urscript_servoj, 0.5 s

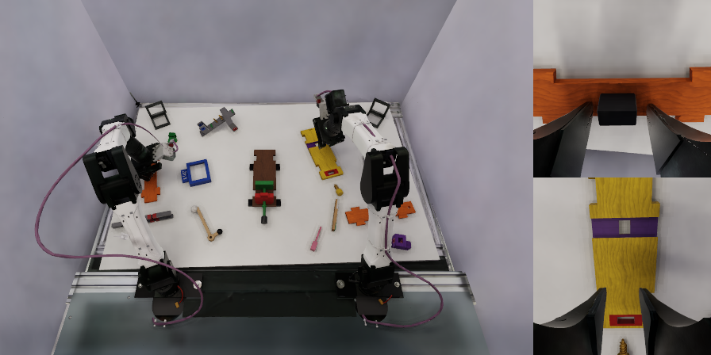R joints 11 123 104 -44 -2 -6, 485 -212 82, 45 13 -88, 29 -96 1, 35. L joints 19 129 104 -68 14 99, 405 443 25, 5 -25 -97, -98 -20 0, 58. Camera -184 -1 961, 51 1 -86, 0 -100 -1
servoj([0.1918, 2.1410, 1.8075, -0.7629, -0.0397, -0.1001]) # right
rq_move(160) # right
servoj([0.3393, 2.2543, 1.8177, -1.1817, 0.2523, 1.7195]) # left
rq_move(99) # left

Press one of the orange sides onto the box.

rq_move(159) # right
servoj([0.3397, 2.2479, 1.8146, -1.1808, 0.2576, 1.7203]) # left
rq_move(255) # left
